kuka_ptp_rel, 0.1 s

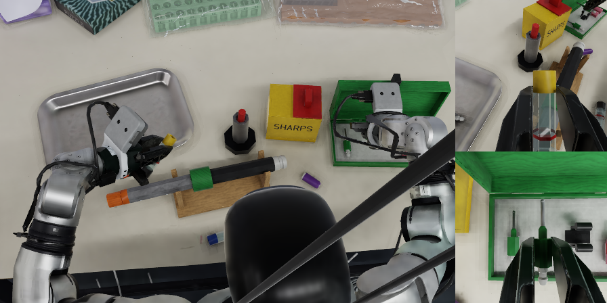R joints -51 -46 2 22 73 77 -30, 376 -258 68, 55 -5 -83, -12 -99 -2, 13. L joints -39 70 -8 -7 -58 47 -48, 323 137 175, 45 -77 -46, -83 -55 11, 18. Camera -104 74 908, 48 -5 -87, -11 -99 0

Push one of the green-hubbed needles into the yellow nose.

R: PTP_REL {A1 1.67, A2 1.55, A3 -2.21, A4 -3.18, A5 2.21, A6 -0.49, A7 -1.65}
R: GRIP(0.0)
L: PTP_REL {A1 -2.14, A2 -3.18, A3 -0.69, A4 1.23, A5 -1.66, A6 1.89, A7 2.28}
L: GRIP(0.0)
